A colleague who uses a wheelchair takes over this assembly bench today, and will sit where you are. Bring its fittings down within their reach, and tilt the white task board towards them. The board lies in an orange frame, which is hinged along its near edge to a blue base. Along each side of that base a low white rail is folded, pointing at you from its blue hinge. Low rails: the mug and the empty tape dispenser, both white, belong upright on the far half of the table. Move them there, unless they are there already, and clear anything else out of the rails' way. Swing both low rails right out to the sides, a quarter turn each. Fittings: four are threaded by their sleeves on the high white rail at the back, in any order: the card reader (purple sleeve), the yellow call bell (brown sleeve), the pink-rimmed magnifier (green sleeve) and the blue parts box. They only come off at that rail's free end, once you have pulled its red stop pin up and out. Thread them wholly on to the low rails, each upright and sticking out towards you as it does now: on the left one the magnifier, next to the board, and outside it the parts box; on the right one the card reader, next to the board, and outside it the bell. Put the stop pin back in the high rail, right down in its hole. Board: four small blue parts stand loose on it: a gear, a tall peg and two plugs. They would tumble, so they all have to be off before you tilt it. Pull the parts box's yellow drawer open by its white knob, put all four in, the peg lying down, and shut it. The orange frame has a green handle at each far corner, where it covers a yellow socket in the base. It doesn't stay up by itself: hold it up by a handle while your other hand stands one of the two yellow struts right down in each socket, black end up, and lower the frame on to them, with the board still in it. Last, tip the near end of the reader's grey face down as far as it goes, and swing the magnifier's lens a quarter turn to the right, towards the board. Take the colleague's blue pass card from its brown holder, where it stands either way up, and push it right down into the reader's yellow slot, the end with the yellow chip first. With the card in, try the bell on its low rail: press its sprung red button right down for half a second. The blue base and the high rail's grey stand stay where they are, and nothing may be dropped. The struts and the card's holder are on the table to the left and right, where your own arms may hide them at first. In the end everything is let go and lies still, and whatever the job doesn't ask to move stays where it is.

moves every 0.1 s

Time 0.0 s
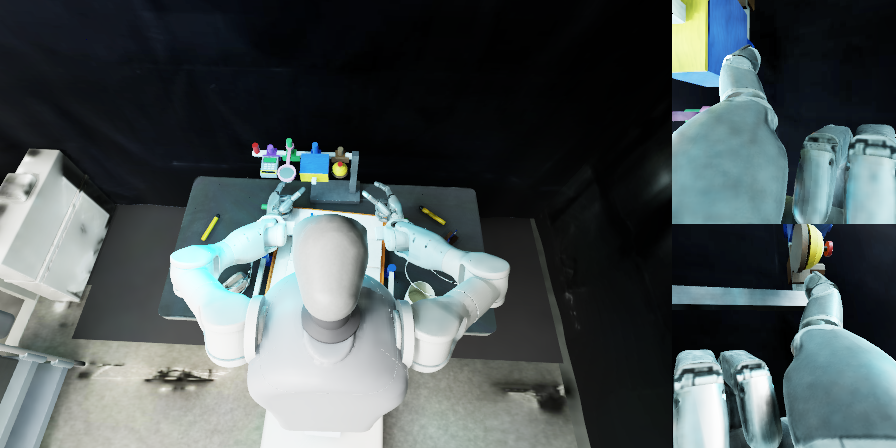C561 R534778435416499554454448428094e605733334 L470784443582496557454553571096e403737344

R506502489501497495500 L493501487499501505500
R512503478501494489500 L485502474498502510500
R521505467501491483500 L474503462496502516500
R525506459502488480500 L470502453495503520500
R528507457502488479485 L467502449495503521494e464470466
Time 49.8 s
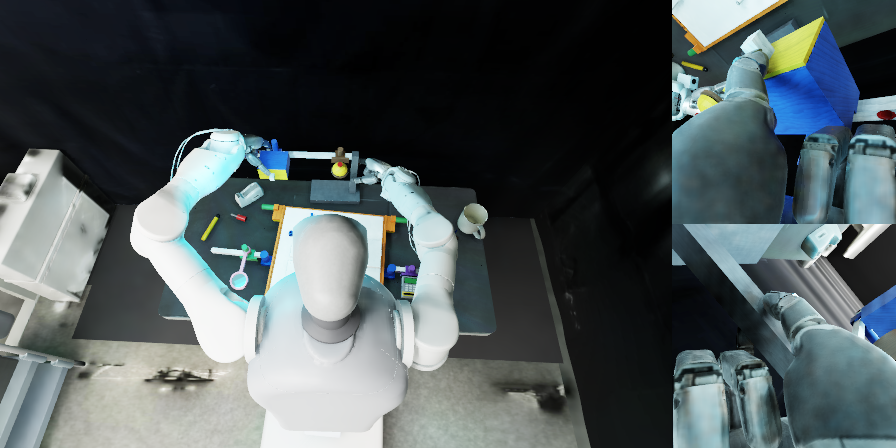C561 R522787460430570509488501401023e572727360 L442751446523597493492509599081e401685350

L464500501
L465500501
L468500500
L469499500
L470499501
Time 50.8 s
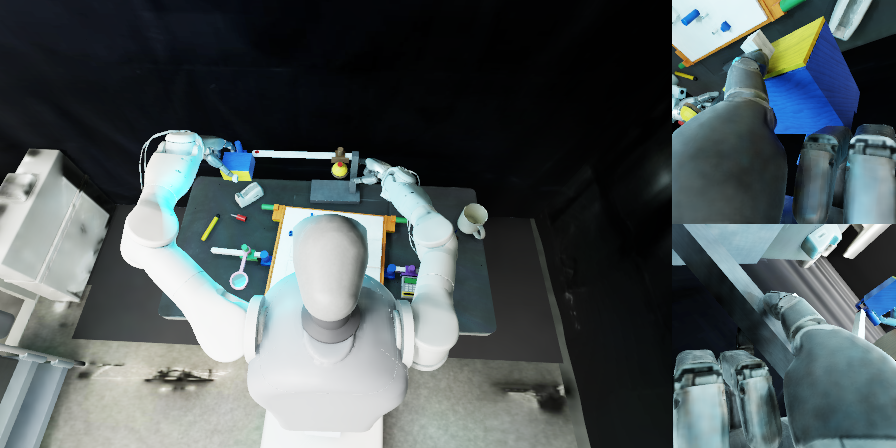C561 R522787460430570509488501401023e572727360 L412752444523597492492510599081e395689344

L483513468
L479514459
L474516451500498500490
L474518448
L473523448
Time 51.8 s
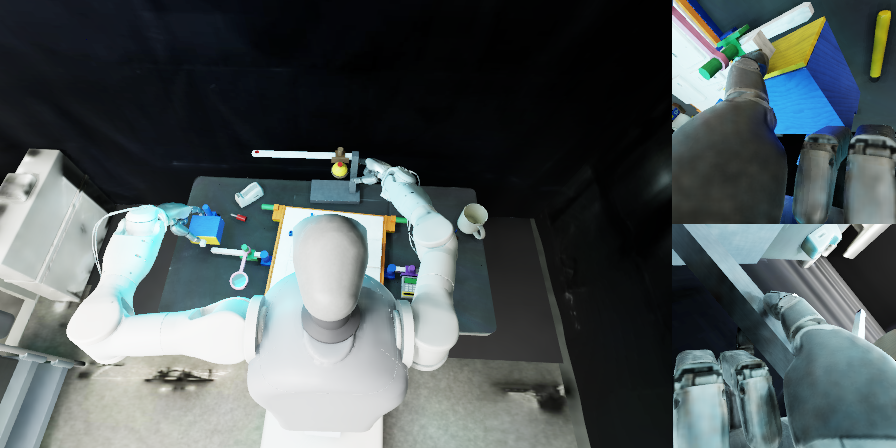C561 R522787460430570509488501401023e572727360 L385776393522597492491510599081e375708296

L475518449501497499490
L476517451
L481519462
L485521471500501500490e502490487
L491523484500503500490e496482504
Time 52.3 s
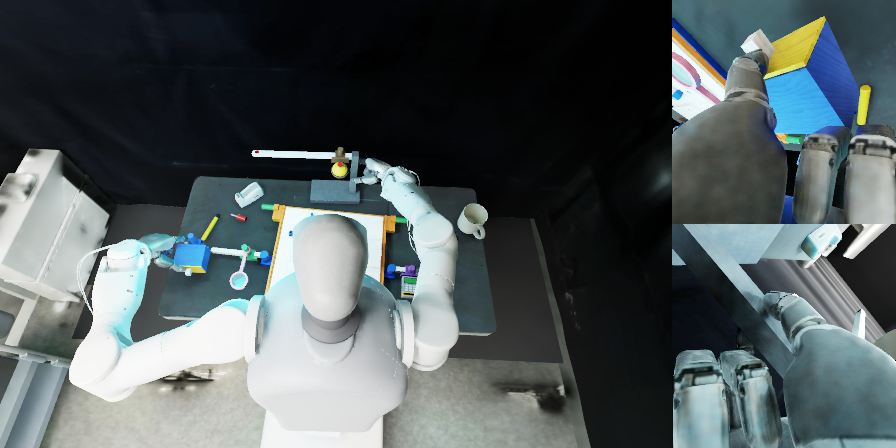C561 R522787460430570509488501401023e572727360 L374786373523597493491509599081e377715280

L495527494500504500490
L499527502500505499490
L501527507500505499490
L501515506500503500490
L500503503e498494508
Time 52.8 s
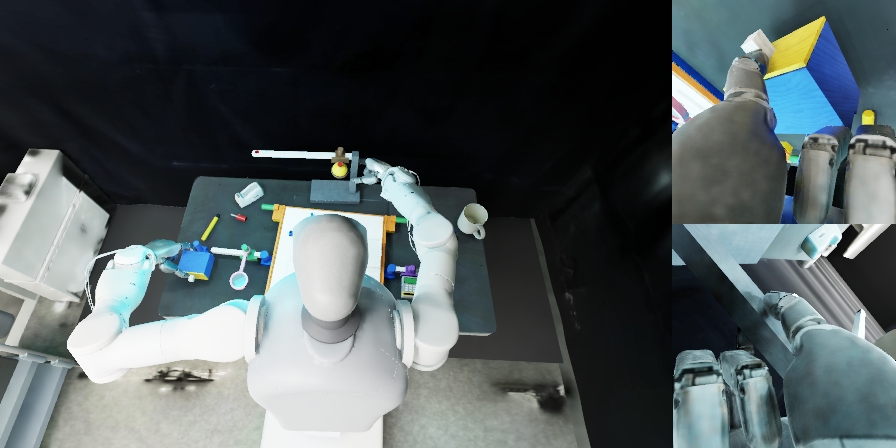C561 R522787460430570509488501401023e572727360 L374798373523597490498510599081e375710290

hold
hold
hold
hold
hold
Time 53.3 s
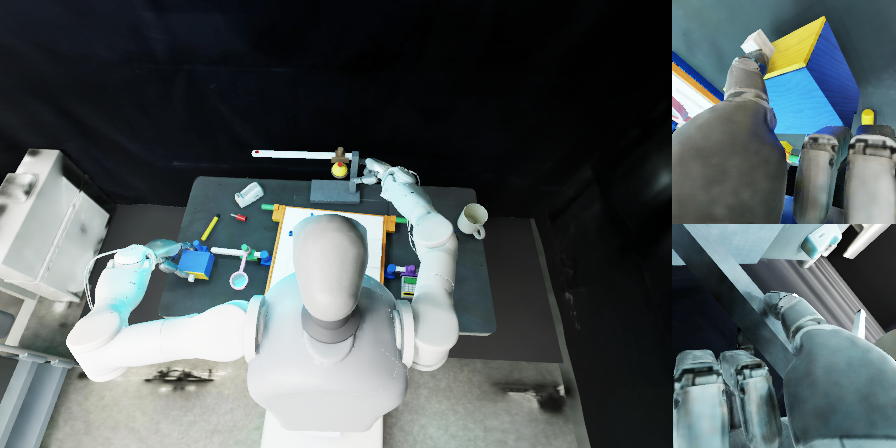C561 R522787460430570509488501401023e572727360 L373798374523597491498510599081e375709290

hold
L502499503501500500490
L505499506502500500490
L508499504
L509500500
L510500498
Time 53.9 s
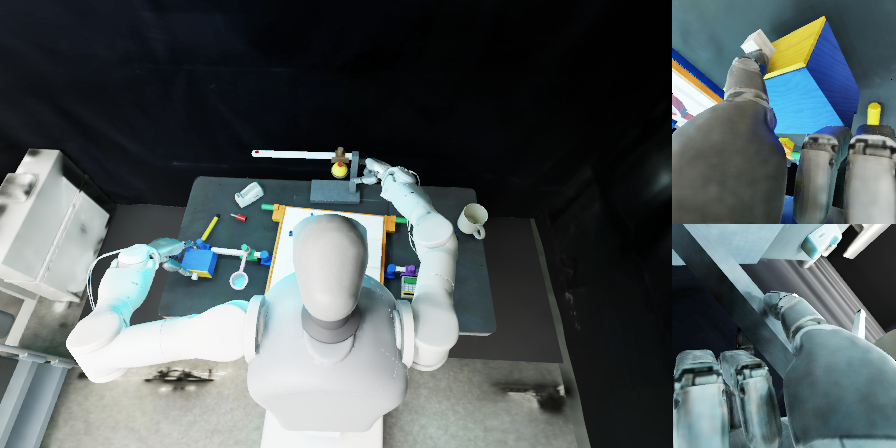C561 R522787460430570509488501401023e572727360 L377797375523597493498508600081e375710290

L511500499
L511500499
L512501498
L514501498
L516500498e500496498
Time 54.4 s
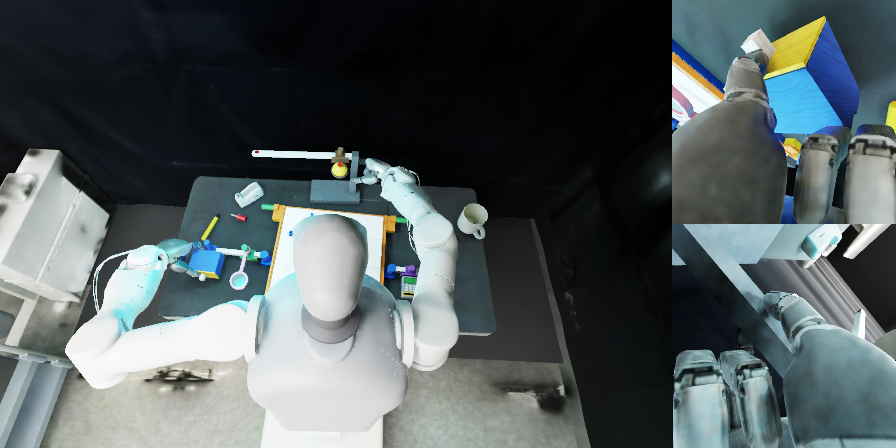C561 R522787460430570509488501401023e572727360 L384797374523597493498508600081e375710287

L519500498e500495498
L521500498
L520500498
L519500498
L514502498503501500490
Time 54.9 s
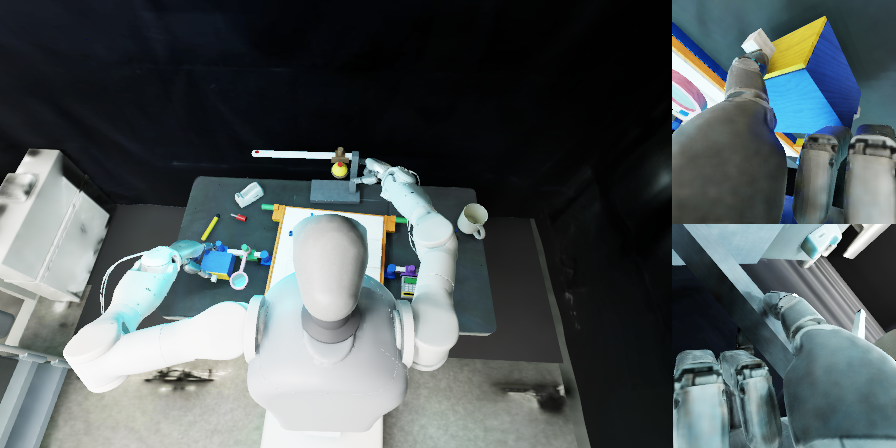C561 R522787460430570509488501401023e572727360 L394797373523597493498507600081e375709285

L508504498506501499490
L504503498504500499516
L501501499501500500516
L501500500500500500510
hold
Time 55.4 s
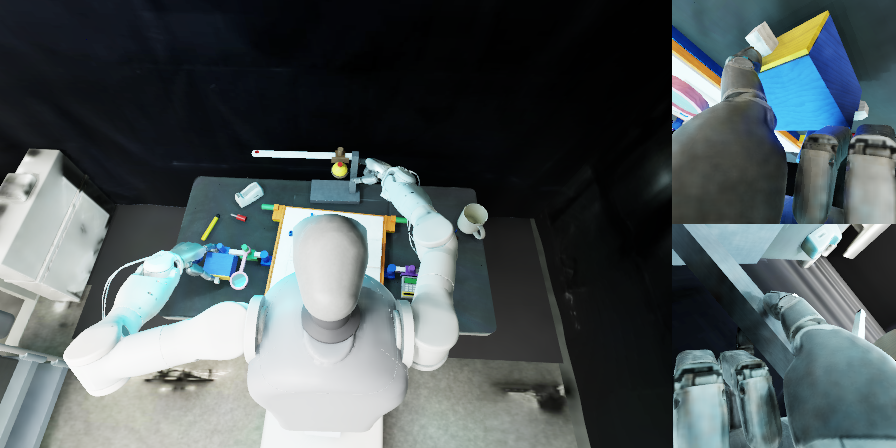C561 R522787460430570509488501401023e572727360 L395798372524597498499503600091e376710283

hold
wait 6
L498486498
L496473496
L503471508
L512473520501498499500e498494506
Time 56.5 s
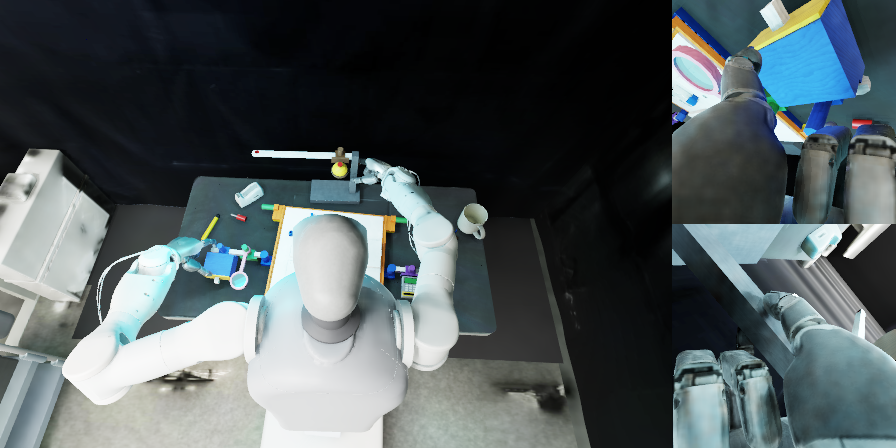C561 R522787460430570509488501401023e572727360 L396788375524597498498503600091e377710281

L527475533502498498500e494491521
L537480540502498498500
L543480543503499499500
L546481541502499499500
L548481539502499498487
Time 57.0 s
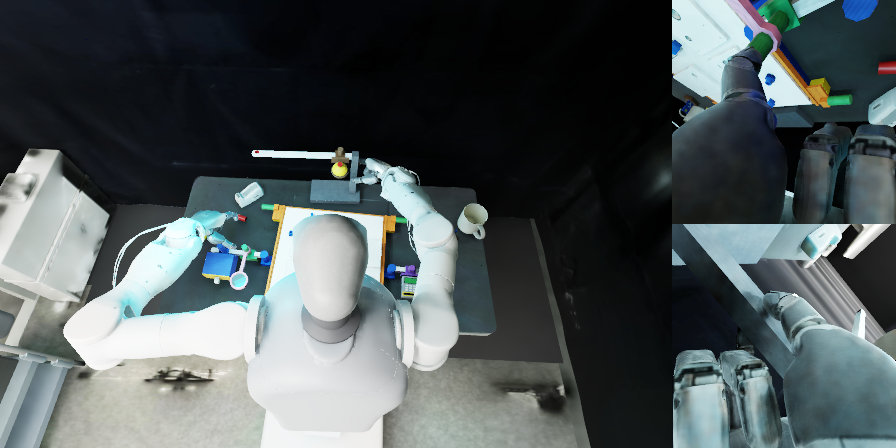C561 R522787460430570509488501401023e572727360 L418777395527596503493499600089e375705298

L549481538503500498487
L549481537503500499482
L550480537502500499490
L550480537502500498485
L549480538502499498490
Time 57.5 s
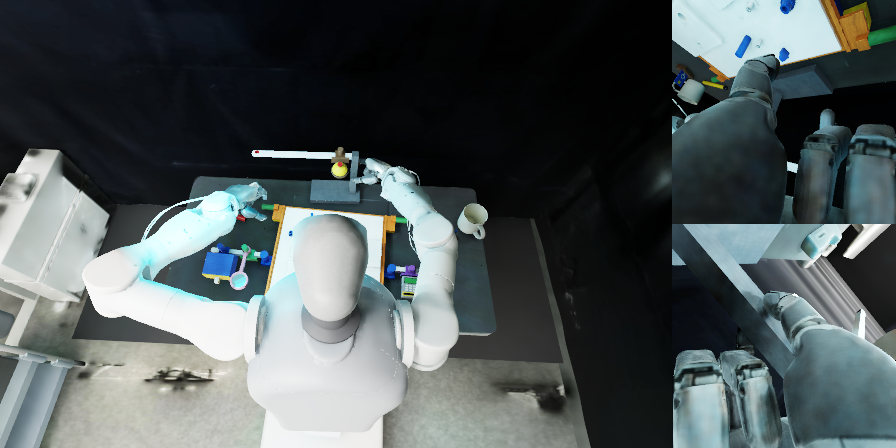C561 R522787460430570509488501401023e572727360 L444767413531595507492496600060e380697324

L548480538502499498484
L548480539502500498489
L548480539502499499490
L548479540503499499495
L548479540503499498500
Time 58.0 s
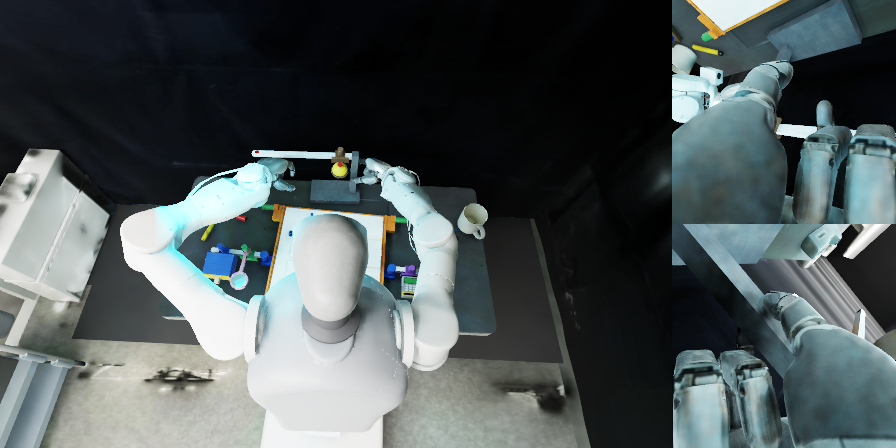C561 R522787460430570509488501401023e572727360 L470756434534594511489492599039e396692347

L547480539502499498500
L549481537502499498500
L551481536502500498500
L552482533502500498500
L554483530
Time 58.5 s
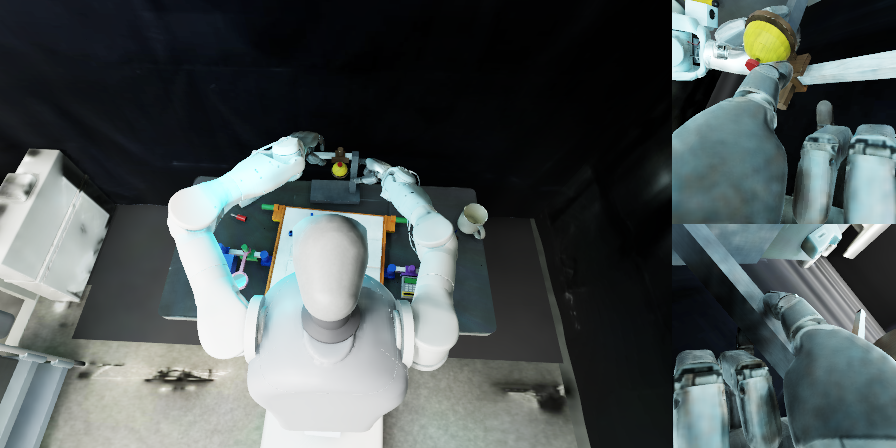C561 R522787460430570509488501401023e572727360 L496746452537592515486489598039e419692362

L546487522501501499500
L537490514
L519496507e519496505
L506499501e507495501
hold
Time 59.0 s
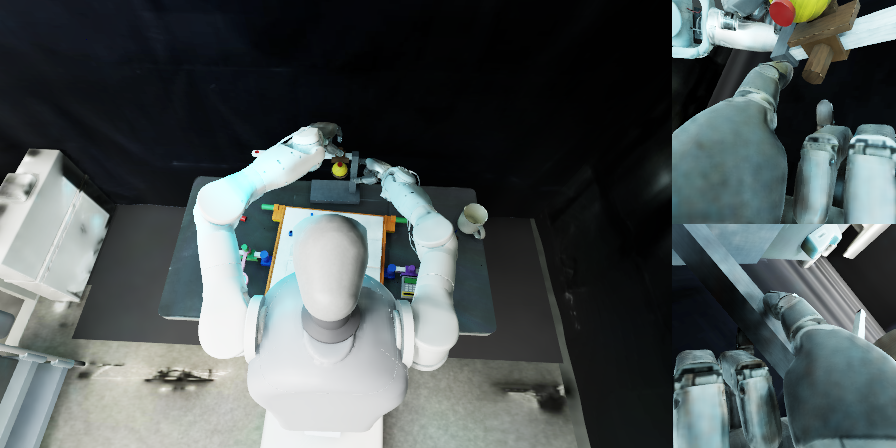C561 R522787460430570509488501401023e572727360 L508743457537591515487489599039e432692366

hold
hold
L501507502
L501516503
L501517502501500499500
L501514501
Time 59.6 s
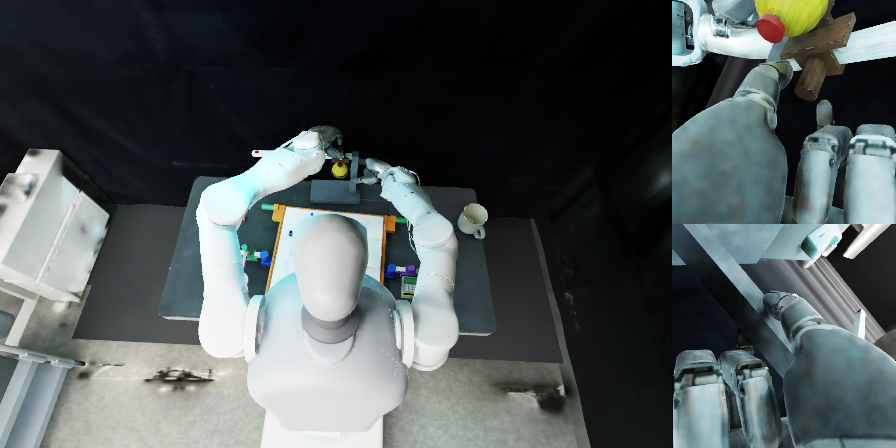C561 R522787460430570509488501401023e572727360 L508748458538591516487488598039e433694367

L500511501
L500508501
L500504501500501501470
L500501500500501501470
L501500500500500500491
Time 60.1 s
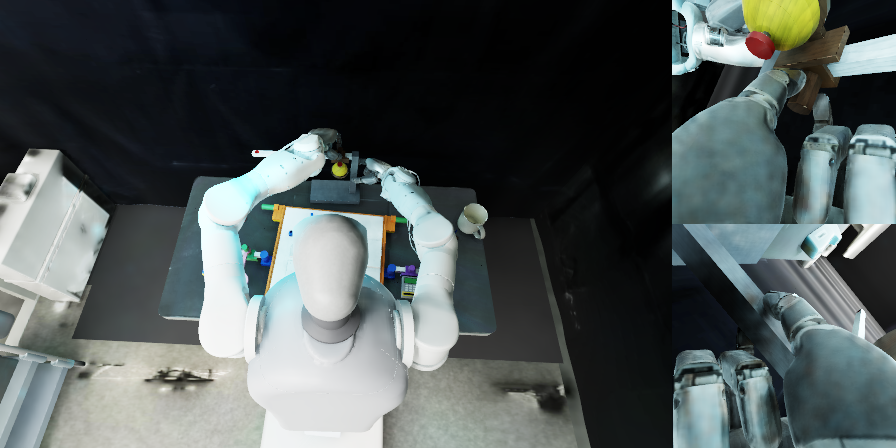C561 R522787460430570509488501401023e572727360 L508751458538591516488488598016e434696367

L501500500500500500494
L500500499500500500494
L500500499500500500494
hold
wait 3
L500500501496500500490
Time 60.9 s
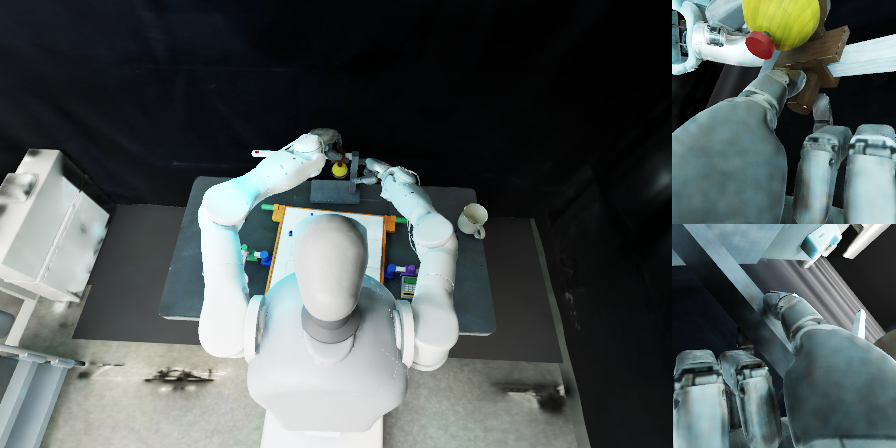C561 R522787460430570509488501401023e572727360 L508751459538591515487489599016e434696367

L500500502492500500490
L501499502492500500490
L501499502493500500490
L495500501496500500490
L489500500
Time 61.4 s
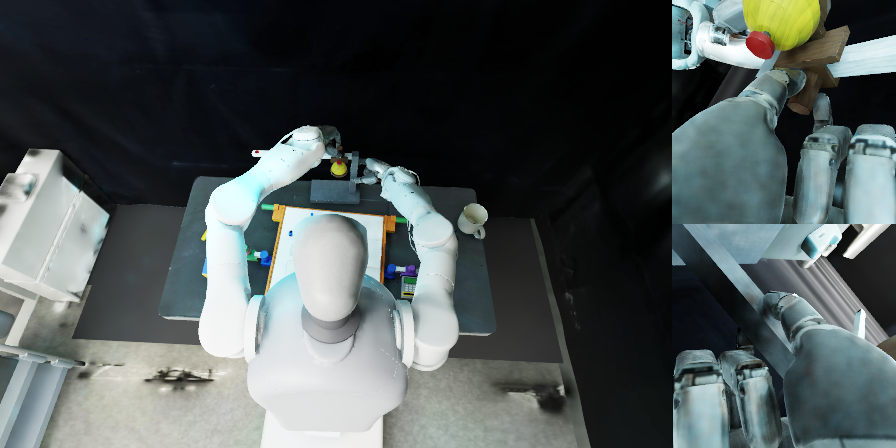C561 R522787460430570509488501401023e572727360 L507751459538593505487500599016e437696367

L477499500
L470499500
L464500501
L461500501
L459500501
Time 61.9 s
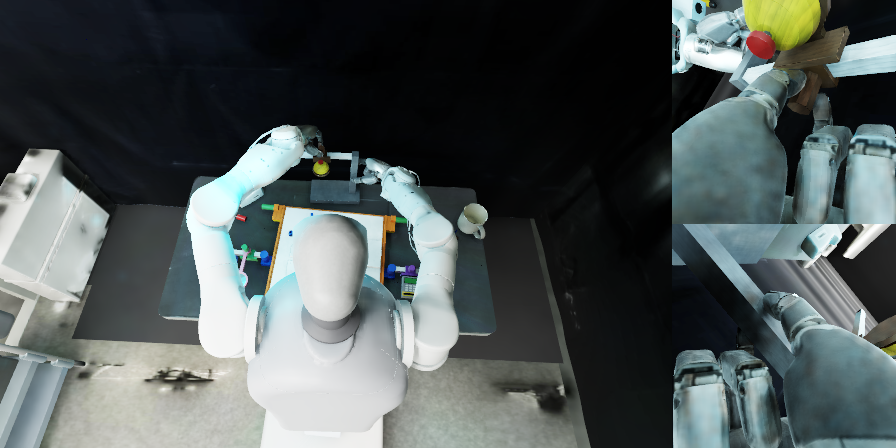C561 R522787460430570509488501401023e572727360 L490750460538593505487500599016e426695365

L459500501
L460500500
L460500500
L460499501
L459500501
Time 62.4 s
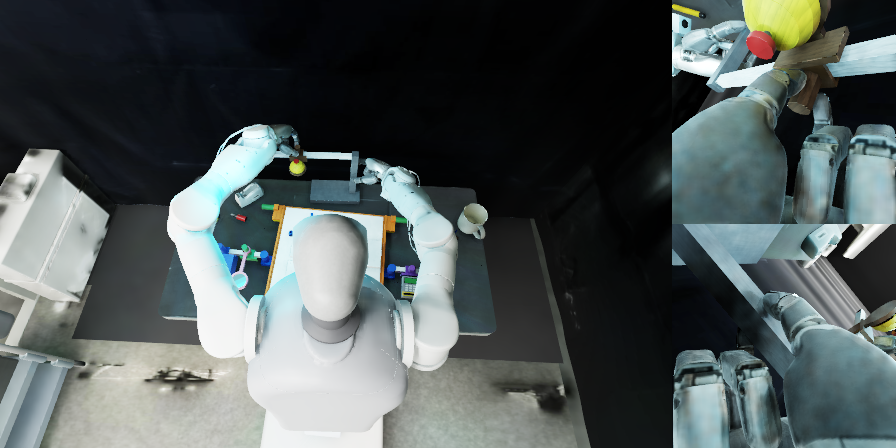C561 R522787460430570509488501401023e572727360 L469751461538593505488500599016e415694361

L460500500
L460499500
L460499501
L459500501
L463500500
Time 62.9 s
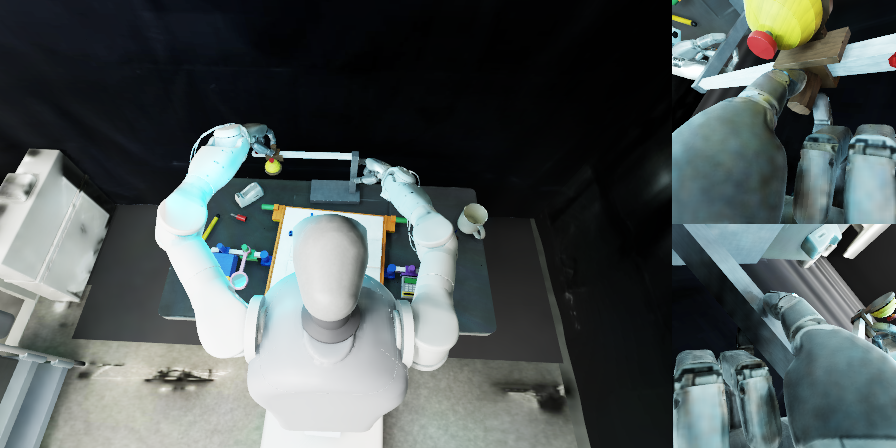C561 R522787460430570509488501401023e572727360 L448750462538593505488500599015e409695358

L466500500
L481500500
L495500500
hold
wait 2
L500500500499500500520
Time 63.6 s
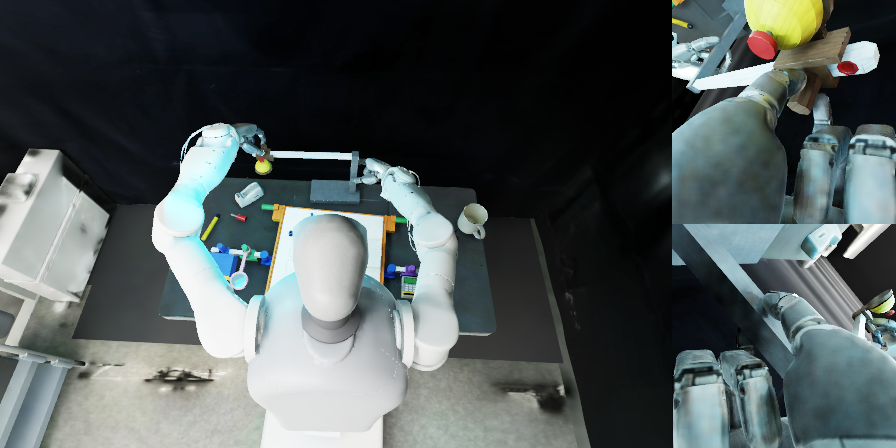C561 R522787460430570509488501401023e572727360 L441750462537593505487500599016e408695357

L500500500499500500520
L500500500500501500514
hold
hold
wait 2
L500500499499495499500
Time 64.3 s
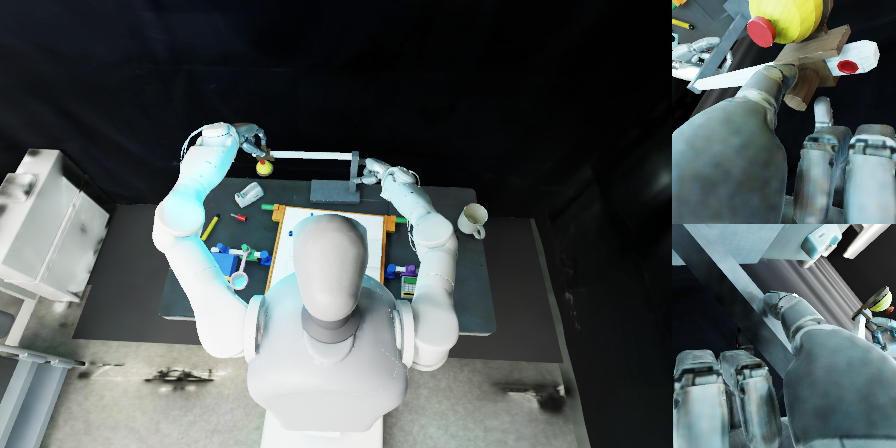C561 R522787460430570509488501401023e572727360 L442751462538593505486500599029e407695357

L501499498499489497500
L500497498500488496500
L499498498500489497500
L499499499500494498500
hold
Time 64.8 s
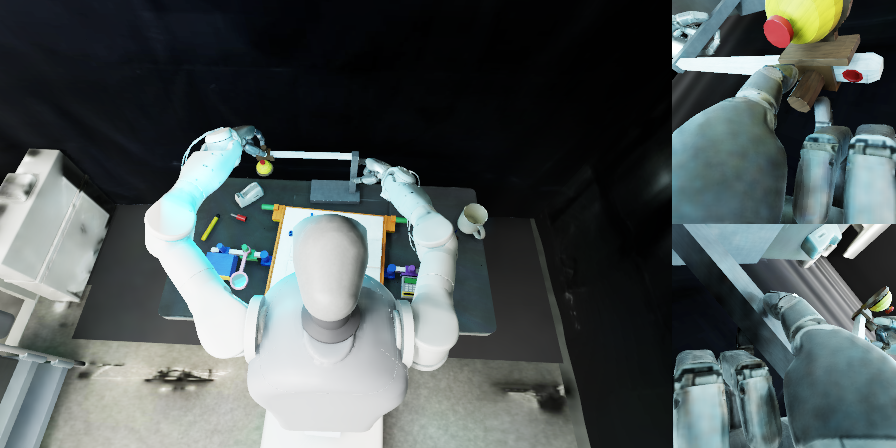C561 R522787460430570509488501401023e572727360 L442750461541591510471502596029e404695354

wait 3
L500500500
L500502500
L501502500500500500477
L501500500500500500477
L500500500500500500492
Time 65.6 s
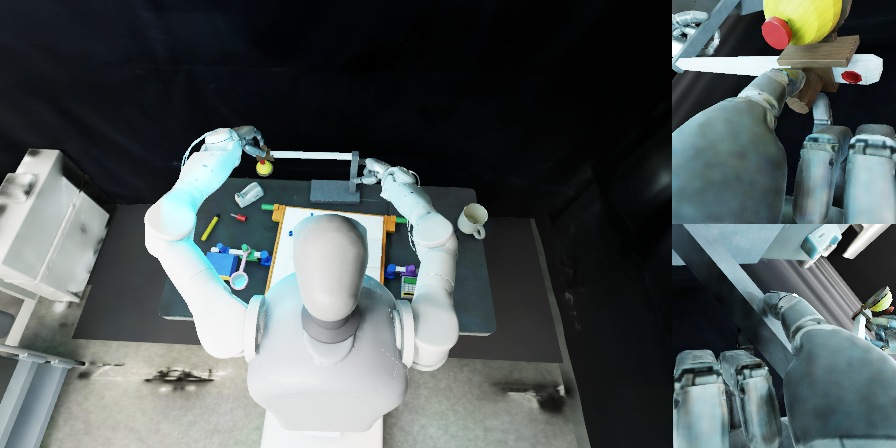C561 R522787460430570509488501401023e572727360 L442750461541591510471502596017e404695354

L500500500500500500494
L500500500500500500494
L500500500500500500494
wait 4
L500500501497500500490
L500500502493500500490
L501499502492500500490
L501499502492500500490
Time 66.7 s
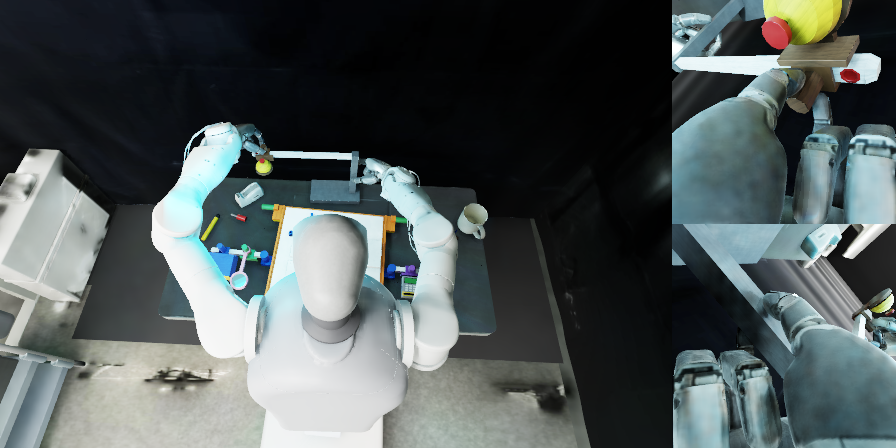C561 R522787460430570509488501401023e572727360 L441750462540591502470511595017e407695357

L495500501495500500490
L490500501
L480500501
L474500500
L470500500
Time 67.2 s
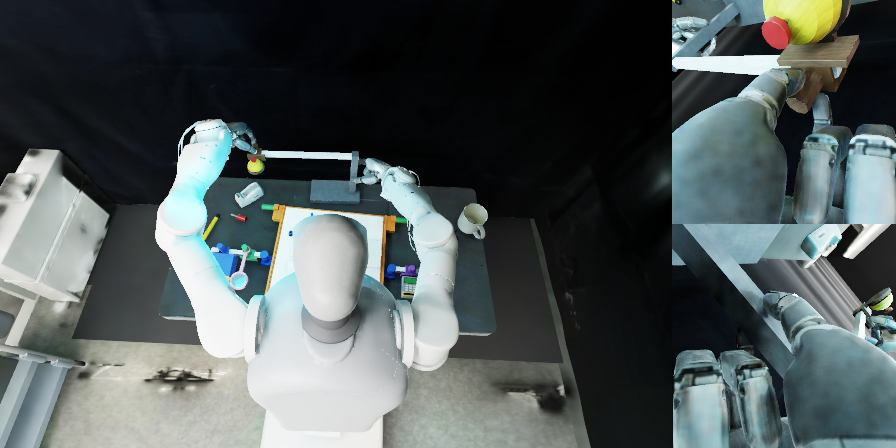C561 R522787460430570509488501401023e572727360 L433750463540591499471514595017e409696358

L468500500
L470500500
L472500500
R500500500500500500528 L484501487
R500500500500500500528 L495501475
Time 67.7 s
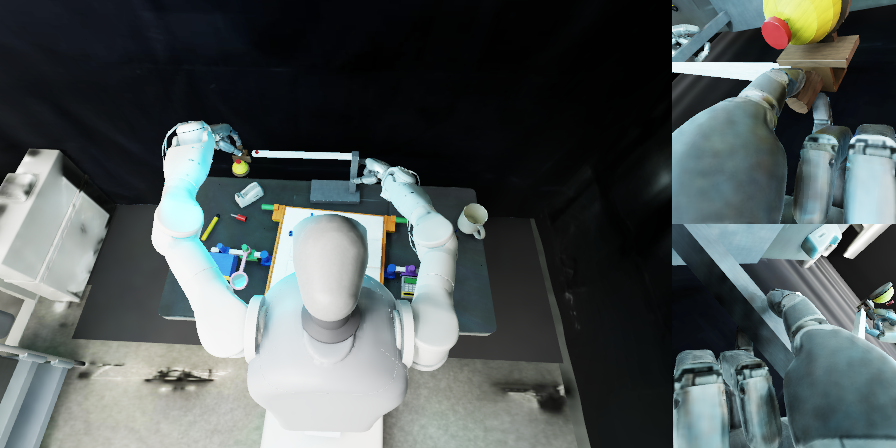C561 R522787460430570509488501401037e572727359 L421750460540591499471514595017e405696355

R500500500500500500517 L501499468500500500490
L509501463500501501490
R506494499 L525505464501502500490
R513487499 L538509467
R516484499 L549512474500501500490
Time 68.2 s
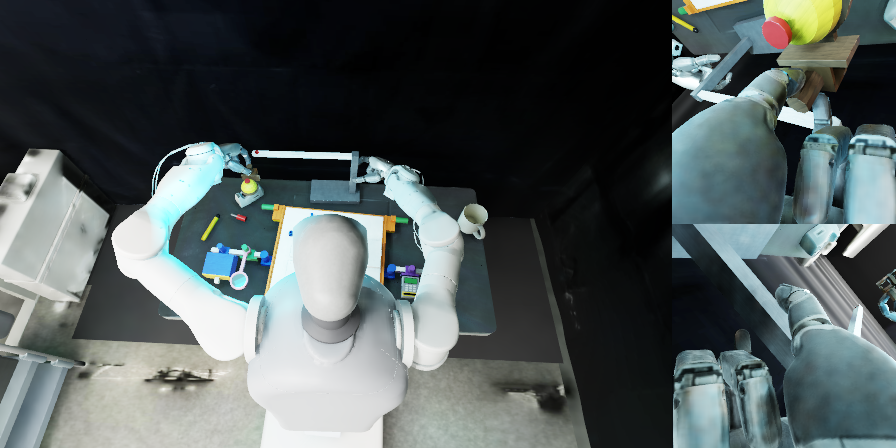C561 R525783459430570509488501401045e576725359 L433754441540592498473514595017e391693342

R515486498 L554514481500502500490
R509492499 L557517488500503500490
R502498500 L557519492
L558521495500503500490
L558522497500504499490
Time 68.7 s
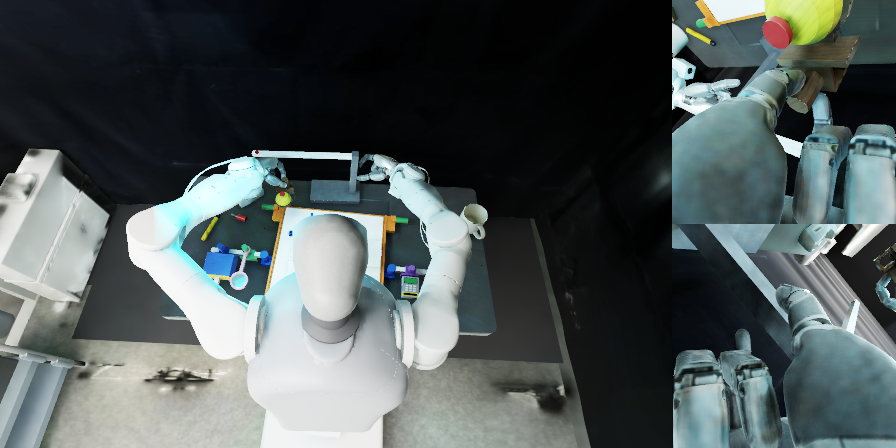C561 R528781459430570510488501401045e580722358 L463763435540591497477513596017e398694349

L558523498499503499490
L557524499499503500490
L558525498500503500490
L558525497500503500490e540506526
L557524495e542505523
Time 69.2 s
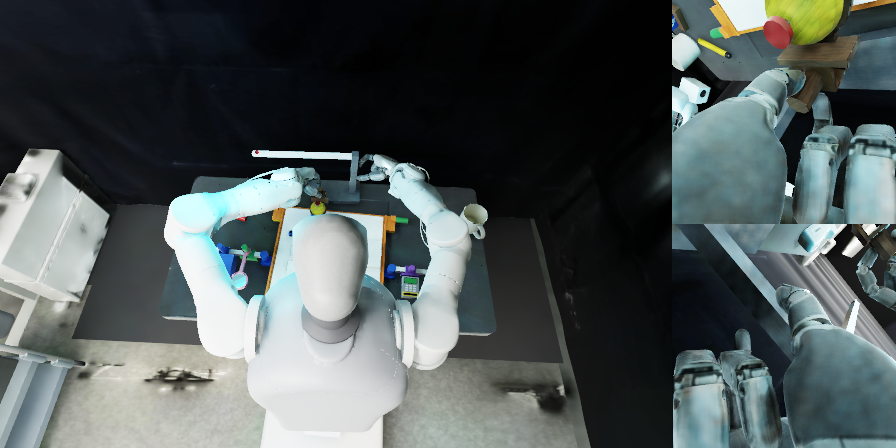C561 R528781459430570509488501401045e580722358 L493776433541591494482514597017e416699361

L556523495
L554525493
L553524491
L548523490e543509510
L543523490500498500490e543507507
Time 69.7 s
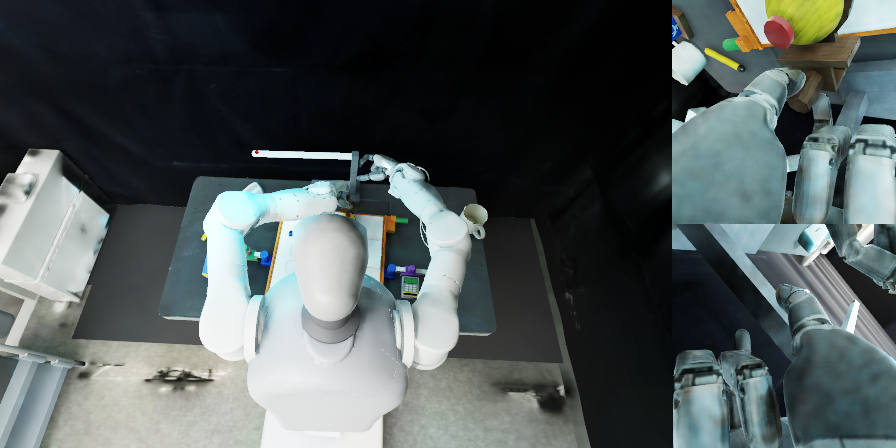C561 R528781459430570509488501401045e580722358 L520788428541591494481514597017e436706368

L534520491
L526519490500498501490
L512510496
L504503498
hold
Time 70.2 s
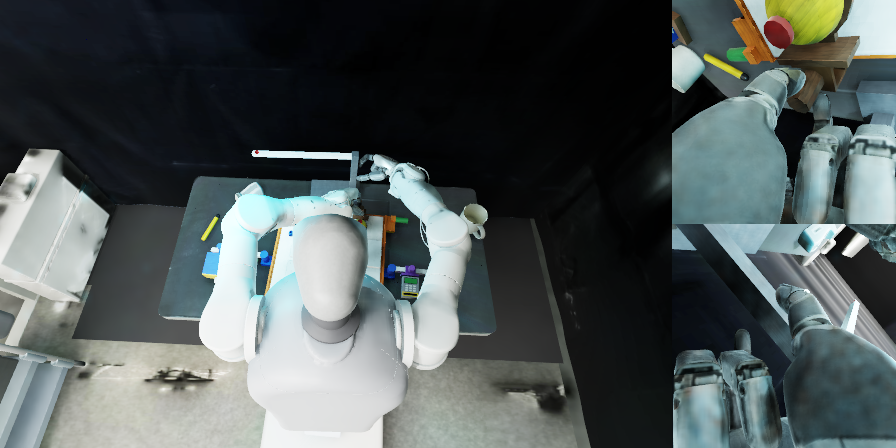C561 R528781459430570509488501401045e580722358 L528794425540592496479514597017e446710368

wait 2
L501509500500497500490
L502517500500495500490
L502514498500497500490
L500508499
L499503501500500500525e506496500
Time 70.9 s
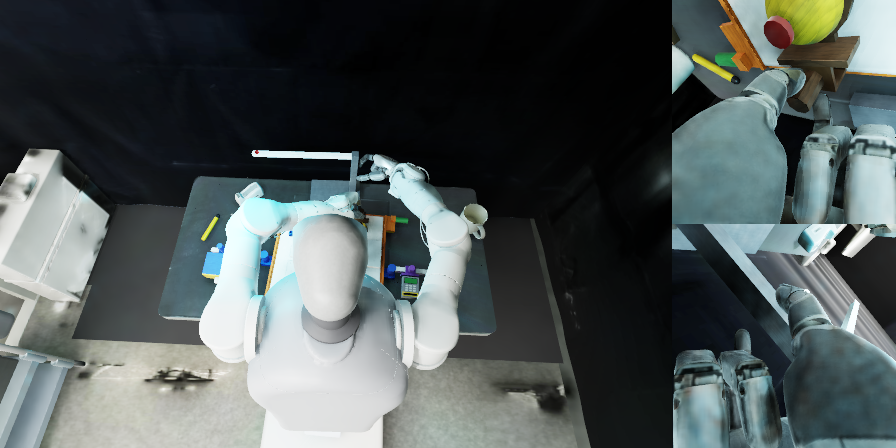C561 R528781459430570509488501401045e580722358 L529799425540591497474514596018e448713368

L500501500500500500525e505494501
L501500500500500500517
hold
hold
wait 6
R506504489498504496500 L498486500
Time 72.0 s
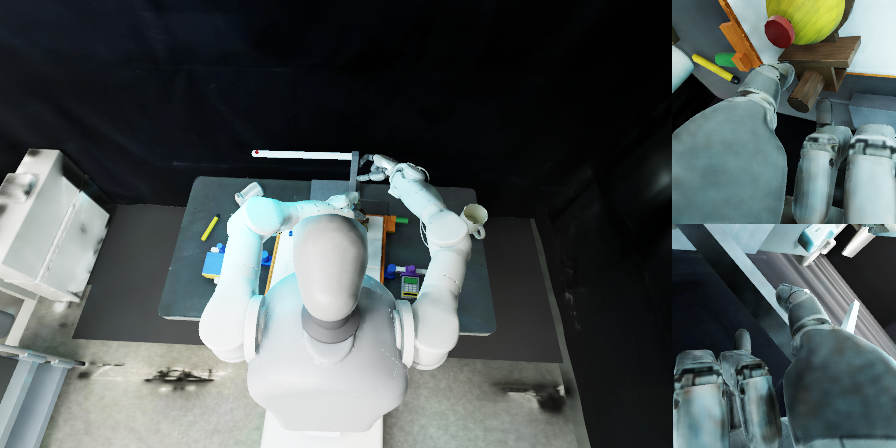C561 R528781458431571509487500401045e581721357 L529799425540591497475514596036e448711368

R513508478496507493500 L496472500500501501500
R511510467493510490500 L472477502501504505500
R501514457491511487500 L451489501501507508500
R499515451490511485495 L438500502501507510500e474469496
R501516449490511484495 L435505501501508510500e479471495
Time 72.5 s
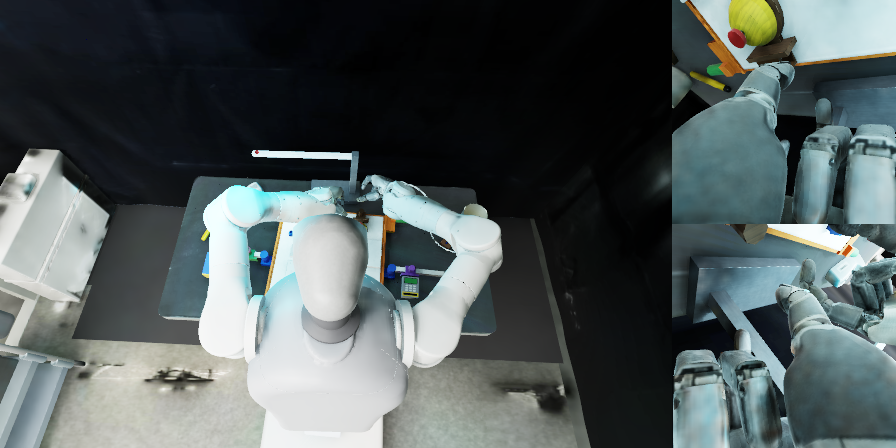C561 R529789436450586508468490406044e595712351 L508793425529596495484510598036e438698368

R501513459492509487500 L434507501502508511500
R500510470494507491500 L434509500502508512500
R500505485497503495500e495484505 L434509500502508512500
R500500497e493483506 L434508500502507512500
R500498501 L435507499502507512496
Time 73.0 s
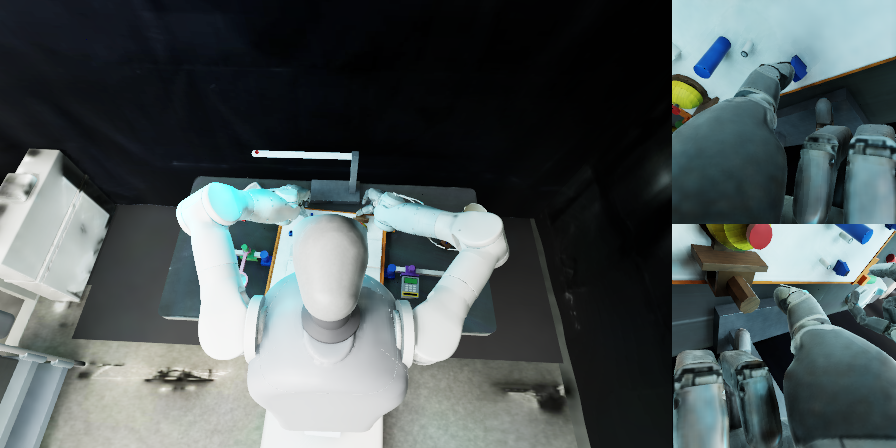C561 R529792426461592504459487410043e596706351 L473797427506600497497504600036e426690364

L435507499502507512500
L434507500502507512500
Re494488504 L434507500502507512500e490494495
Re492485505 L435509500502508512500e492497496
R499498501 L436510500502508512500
